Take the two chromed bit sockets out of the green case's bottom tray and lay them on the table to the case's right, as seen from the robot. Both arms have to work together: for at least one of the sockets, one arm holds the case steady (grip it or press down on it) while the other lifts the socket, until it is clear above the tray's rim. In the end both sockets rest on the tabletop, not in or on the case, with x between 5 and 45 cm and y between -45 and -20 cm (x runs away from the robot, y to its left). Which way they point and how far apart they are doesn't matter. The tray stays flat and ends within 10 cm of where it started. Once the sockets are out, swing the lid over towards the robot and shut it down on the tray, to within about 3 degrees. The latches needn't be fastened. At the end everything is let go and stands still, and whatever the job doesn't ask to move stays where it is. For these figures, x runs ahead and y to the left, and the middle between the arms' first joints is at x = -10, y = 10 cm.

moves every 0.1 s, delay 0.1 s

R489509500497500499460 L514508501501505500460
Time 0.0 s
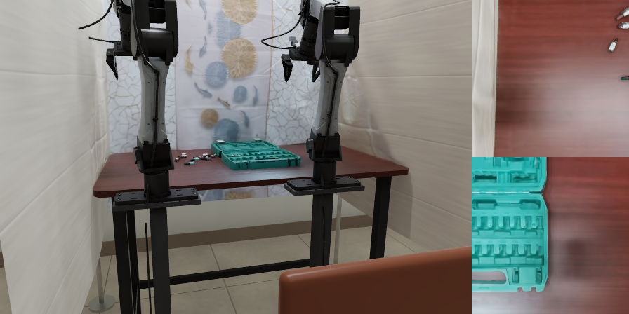C512 R556497559488587547597501524098 L421495526486586549596500529098

R478518500495500499460 L527515502501511500460
R467530500492501498460 L545524503502518499460
R464537500490503497460 L555524505505521499460
R464538502490505496468 L560526507507524499460
R464537504490506496488 L561526509508524498469
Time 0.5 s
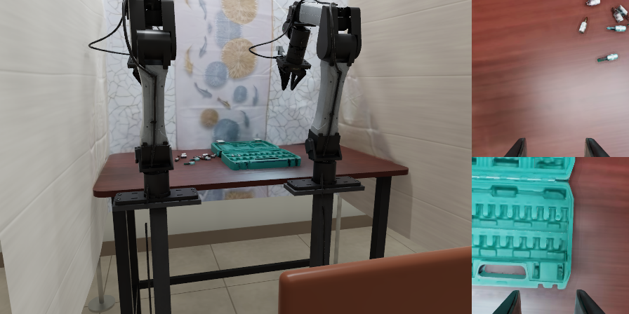C512 R546504557487591540596502529030 L433504526494587548599499513031

R465536504491506495500 L560526511508524498484
R465537504491506495500 L561526513508523497500
R464538502491506495500 L562526513508523497500
R464538502491506496500 L562525513508522496500
R464538501490506496500 L562524513508522496500
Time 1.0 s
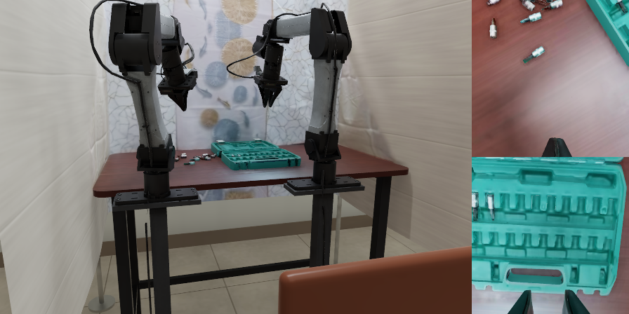C512 R527519558492597525596501529018 L461521528515586549596498473000

R464537501490506495500 L562523513509522496500
R463537500490505495500 L564525514508523495500
R460533501491504496500 L564527514507523495500
R460530502492504497500 L566527514507524495500
R459530501492504497500 L567526513508525495500
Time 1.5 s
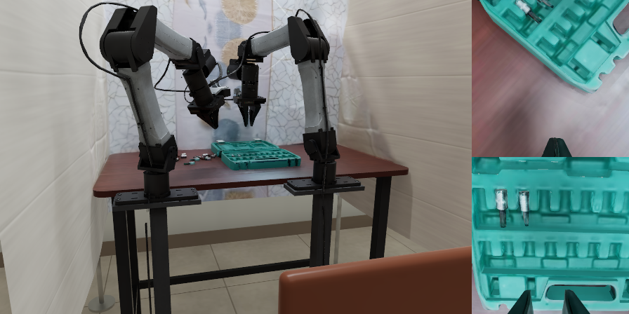C512 R511536558499599510596498527018 L486535530532583545583498444000

R468534500493503498500 L567525513508526494500
R476536498494503498500 L565525512508526494500
R489535498496503499500 L551527513507519494500
R496535498497502499500 L539529513506512495500
R501531496498501499500 L523524511505507496500
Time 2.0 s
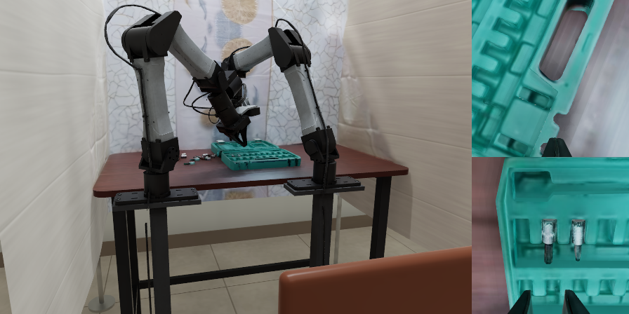C512 R499548559500600504597499525018 L507548533545581536564498423000

R501526497 L516518509505504496500
R500517498 L511507506504503496500
R500510498 L509501504503503496500
R502508496498501498500 L508498502502503497500
R504507495497501497500 L506499500501503498500
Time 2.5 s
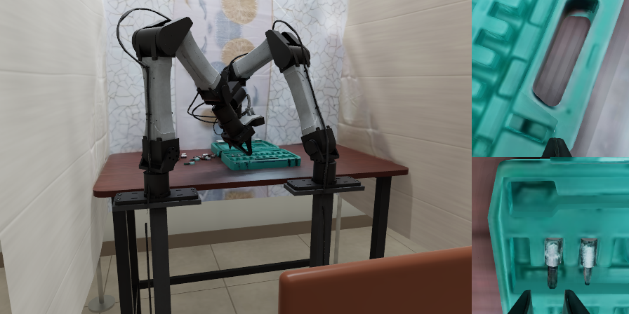C512 R498555559498600505597500524018 L512556536549579538562500421000

R505507494496501497500 L504500498
R505507493496500496500 L504501498
R505506494496500497500 L503502498
R504504494497500497500 L502502498
R503501496 L502501498
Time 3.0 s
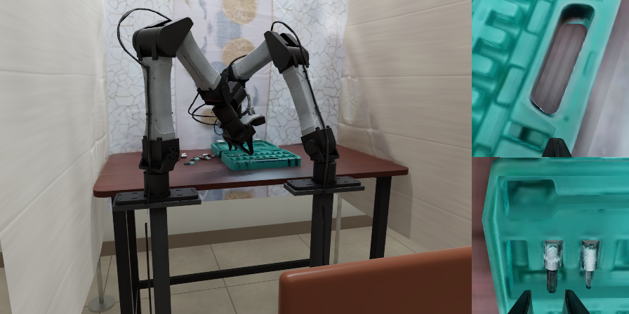C512 R499556559500600503597499524018 L513556536550578537560499420000

R502500497 L501500499
R501500498
hold
hold
hold
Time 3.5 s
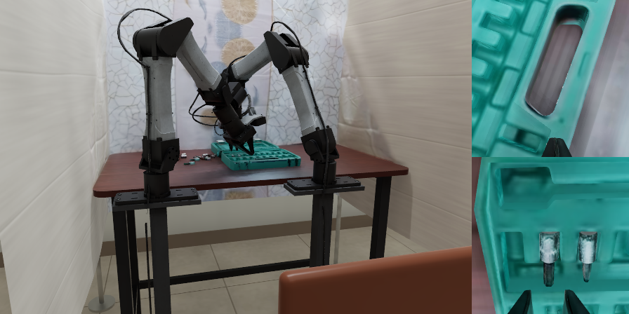C512 R499556558501600502597498524018 L513556536551578537559499419000

hold
R501502499 L502505501
R501505496 L505510501
R501510497 L505513501
R500512500 L503511500
R497510504503501502500 L501506502
R497509505503501502500 L501504503
R497509505502501502500 L501506503
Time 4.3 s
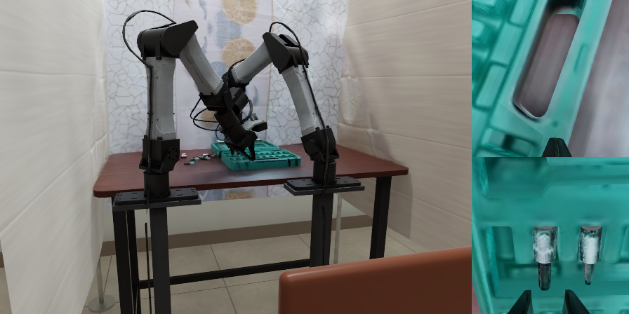C512 R501560556503600500597497524018 L514560535551579535558499419000

R497508505 L500507502
R497508505 L500507502
R498509505 L500508502
R498510504 L499510500
R499507503 L498510499
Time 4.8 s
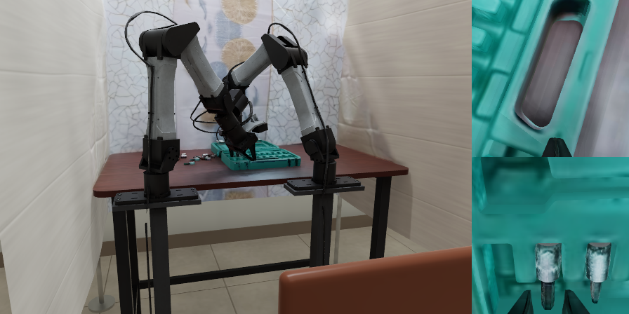C512 R500563556502600501597498523018 L515561537552577537558500419000

R500505502 L496510497498498502500
R500503502 L495510496497498503500
R500502501 L495510496497498503500
R500502501 L495510496497498503500
R500502501 L495510496497498503500
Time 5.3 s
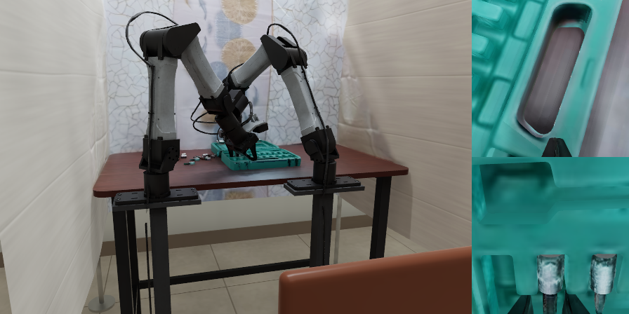C512 R500564557502600502597498523018 L516561537553576538558500419000

L495510496497498503500
L495510495497499503500
L495509495497499503500
L495509495497499503500
L495509495497499503500
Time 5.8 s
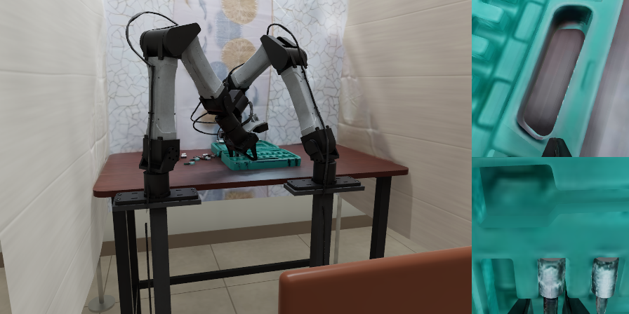C512 R499564557501600502597498523018 L516561537553575539559500419000

L495509495497499503500
L495509495497500503500
R500500500500500500481 L495509495497500503500
R500500500500500500481 L495509495497500503500
R500500500500500500495 L495509495497500503500
L495509495497500503500
L495509495497500503500
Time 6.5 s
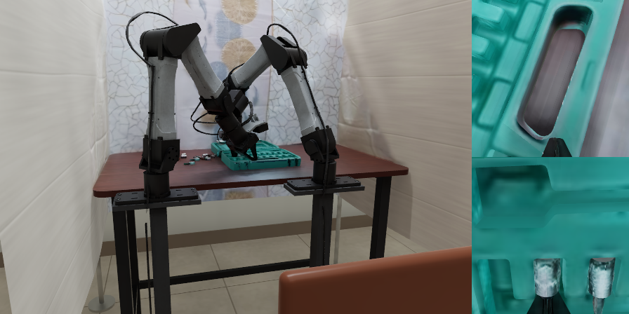C512 R500564557502600502597497523003 L516561537553575539559500419000

L495509495497500503500
R499497500 L495509495497500503500
R499494500 L495509495497500503500
R500485500 L495509495497500503500
R500476500 L495509495497500503500
R499465500 L495509495497500503500
R499457501 L495509495497500503500
R499463502 L495509495497500503500
R501472501 L495509495497500503500
R502479499 L495509495497500503500
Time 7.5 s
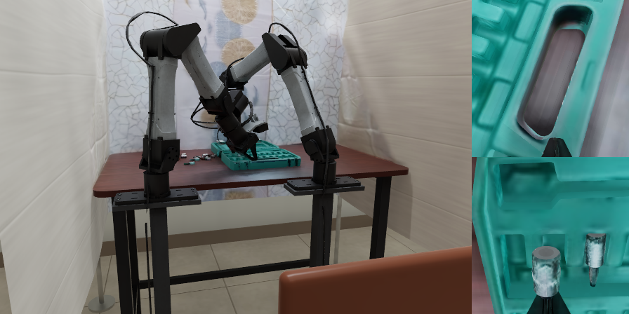C512 R499558557503600500597498523003 L516561537553575539559500419000

R501480501503499502497 L495509495497500503500
R499480502504499502497 L495509495497500503500
R499480503504499503497 L495509495497500503500
R498482503504500502497 L495509495497500503500
R498486504503500502497 L495509495497500503500
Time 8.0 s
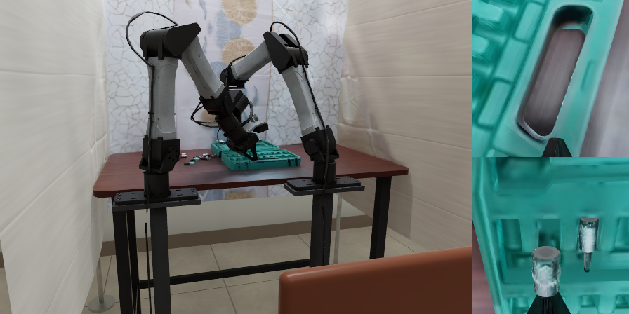C512 R500557556503600499597497523003 L516561537553575539559500419000

R499493503 L495509495497500503500
R501500502 L495509495497500503500
R501502500 L495509495497500503500
R501502500 L495509495497500503500
R501502501 L495509495497500503500
R501502501 L495509495497500503500
R500502500 L495509495497500503500
R500502500 L495509495497500503500
R500502500 L495509495497500503500
R501502501 L495509495497500503500
L495509495497500503500
R515502504 L495509495497500503500
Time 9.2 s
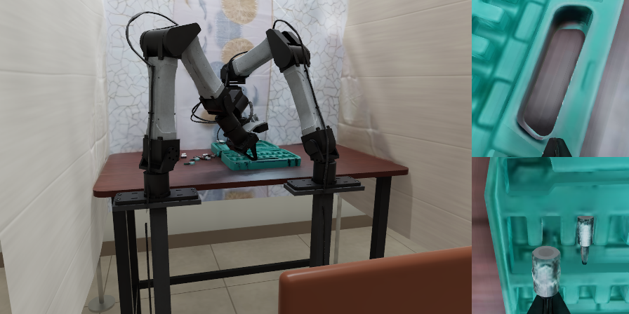C512 R499553557501600502597499523003 L516561537553575539559500419000

R529501507 L495509495497500503500
R550501512 L495509495497500503500
R561497516 L495509495497500503500
R565495519502498502497 L495509495497500503500
R565496519503497502497 L495509495497500503500
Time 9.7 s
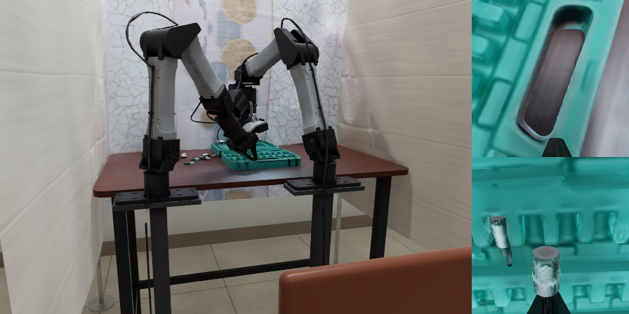C512 R515553561502600500598498520003 L516561537553575539559500419000

R564498518502495501497 L495509495497500503500
R564499518502495501497 L495509495497500503500
R564499518501494501497 L495509495497500503500
R565500516501494501497 L495509495497500503500
R564499516501494501497 L495509495497500503500
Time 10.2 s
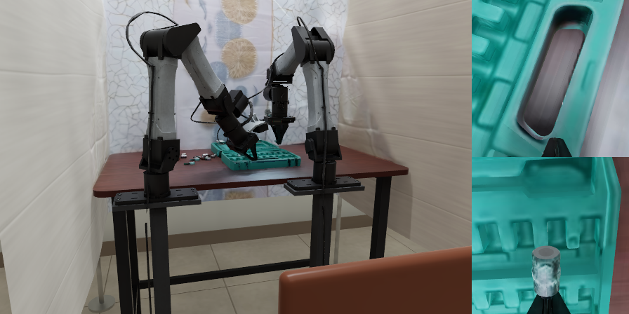C512 R544553569502600501598498518003 L516561537553575539559500419000

R564499516501494501497 L495509495497500503500
R563499518501493501497 L495509495497500503500
R563499520501493500497 L495509495497500503500
R556513517499494500497 L495509495497500503500
R549525512497494501497 L495509495497500503500
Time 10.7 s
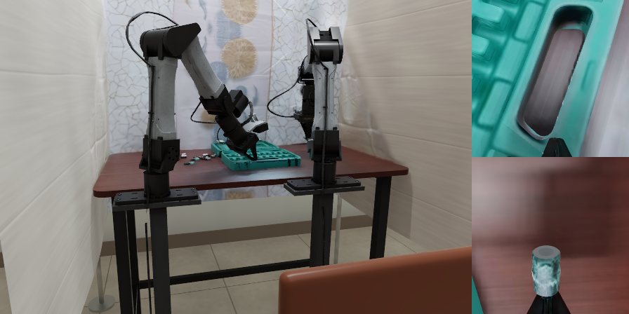C512 R572551577502600505598497519003 L516561537553575539559500419000

R528536507497494502497 L495509495497500503500
R512540506499495502497 L495509495497500503500
R501534506501496501497 L495509495497500503500
R497531503500497502497 L495509495497500503500
R497527503 L495509495497500503500
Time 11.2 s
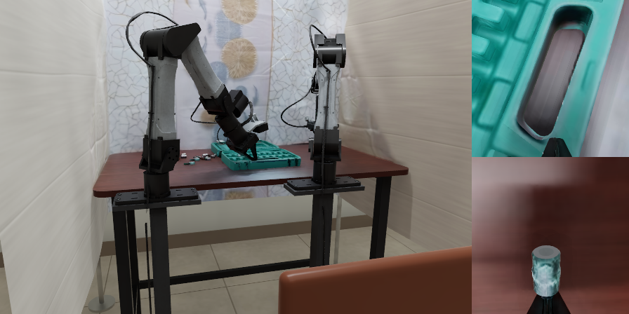C512 R583560578503600502598497522003 L516561537553575539559500419000

R496526502 L495509495497500503500
R496521500 L495509495497500503500
R496517499 L495509495497500503500
R496513499 L495509495497500503500
R496512498 L495509495497500503500
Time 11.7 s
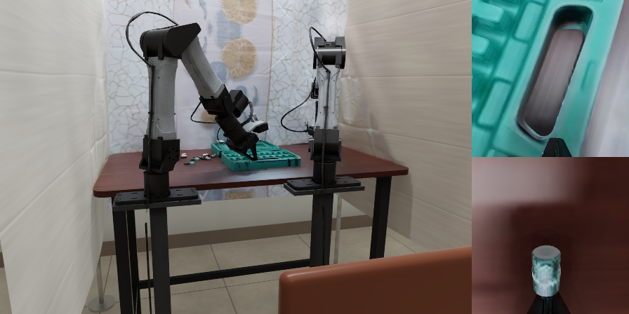C512 R583565579503600504597496523003 L516561537553575539559500419000

R496512497 L495509495497500503500
R496512496498500502497 L495509495497500503500
R496511496 L495509495497500503500
R496506498 L495509495497500503500
R497502501 L495509495497500503500
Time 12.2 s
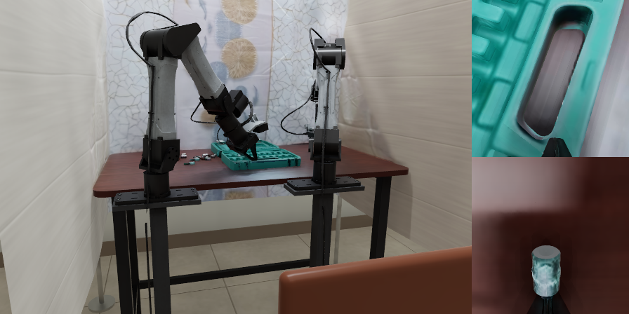C512 R583567579502600502597497523003 L516561537553575539559500419000

R497501501 L495509495497500503500
R497501501 L495509495497500503500
R497501501 L495509495497500503500
R497502501 L495509495497500503500
R497501501 L495509495497500503500
R497501501 L495509495497500503500
R497501501 L495509495497500503500
R497501501 L495509495497500503500
R497501501 L495509495497500503500
R497501501500500501515 L495509495497500503500
R497501501500500501515 L495509495497500503500
R497501501500500501512 L495509495497500503500
R498501499 L495509495497500503500
R498501499 L495509495497500503500
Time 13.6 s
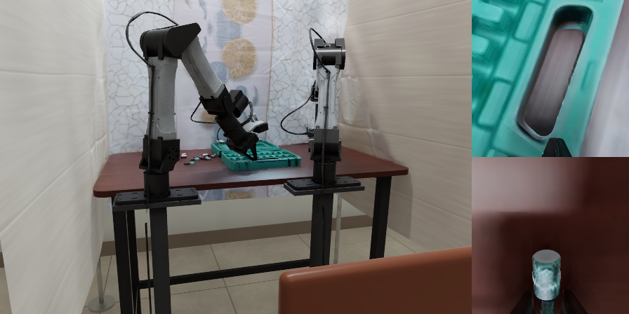C512 R583568579502600503597497523016 L516561537553575539559500419000

R498501499 L495509495497500503500
R498486499 L495509495497500503500
R498471499 L495509495497500503500
R488455496 L495509495497500503500
R481441495 L495509495497500503500
R463448488 L495509495497500503500
R450458482502502498500 L495509495497500503500
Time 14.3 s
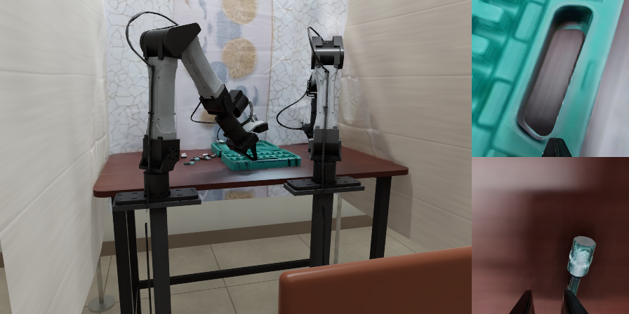C512 R576561579499600500597501525017 L516561537553575539559500419000

R443472479502503498500 L495509495497500503500
R442484475501505498500 L495509495497500503500
R444489476501507497500 L495509495497500503500
R445487480503507497500 L495509495497500503500
R445485484505508497500 L495509495497500503500
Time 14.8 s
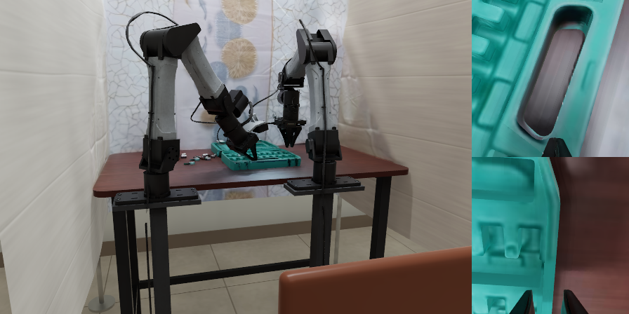C512 R551556571499600498595501530017 L516561537553575539559500419000

R445485486505508498500 L495509495497500503500
R445485486505508498500 L495509495497500503500
R445486488505508499500 L495509495497500503500
R445486491506508499500 L495509495497500503500
R445488493505508499500 L495509495497500503500
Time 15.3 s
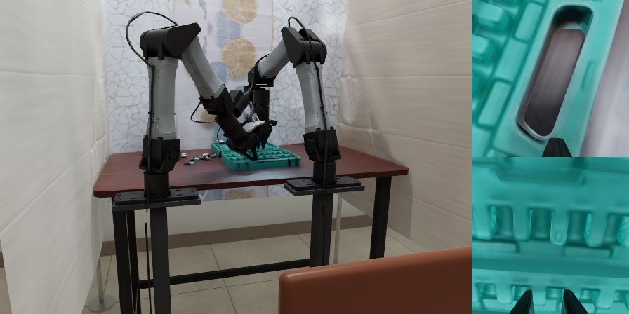C512 R521555561500600499595501530017 L516561537553575539559500419000

R460499496504508498500 L495509495497500503500
R474507500503508498500 L495509495497500503500
R492510505504508498500 L495509495497500503500
R500509512505507498500 L495509495497500503500
R503503513506505499500 L495509495497500503500
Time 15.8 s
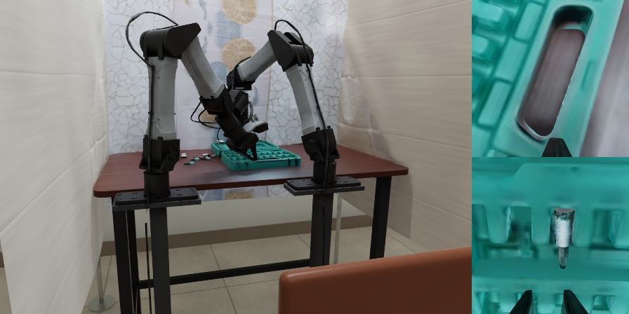C512 R505558555500600497596500528017 L516561537553575539559500419000

R506500512505503499500 L495509495497500503500
R507498510505503498500 L495509495497500503500
R507497510505502498500 L495509495497500503500
R508496509504502498500 L495509495497500503500
R509496509504502498500 L495509495497500503500
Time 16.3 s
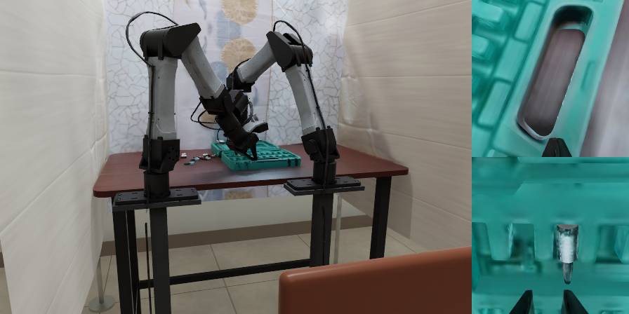C512 R504560556499600499597501525017 L516561537553575539559500419000

R507496508504502498500 L495509495497500503500
R506496507503501498500 L495509495497500503500
R505496505503501499500 L495509495497500503500
R503496503 L495509495497500503500
R501496502 L495509495497500503500
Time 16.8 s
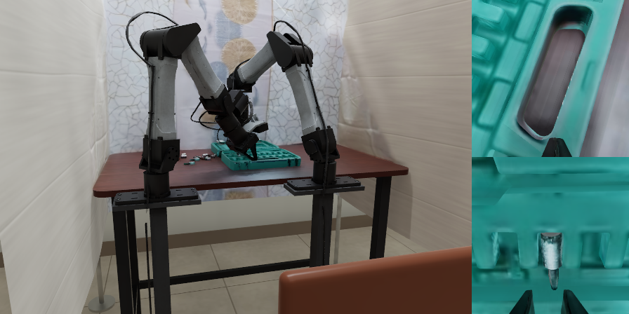C512 R505560558502600501597498524017 L516561537553575539559500419000

R499495501 L495509495497500503500
R499495501 L495509495497500503500
R499495501 L495509495497500503500
R499496501 L495509495497500503500
R499497500 L495509495497500503500
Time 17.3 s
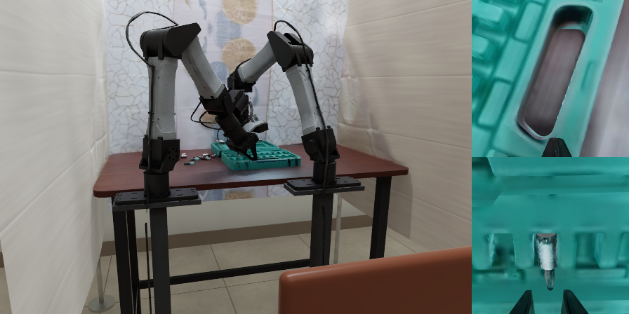C512 R506560558502600502597498524017 L516561537553575539559500419000

L495509495497500503500
L495509495497500503500
L495509495497500503500
L495509495497500503500
R500503502 L495509495497500503500
R501505504 L495509495497500503500
R501509503 L495509495497500503500
R501511502 L495509495497500503500
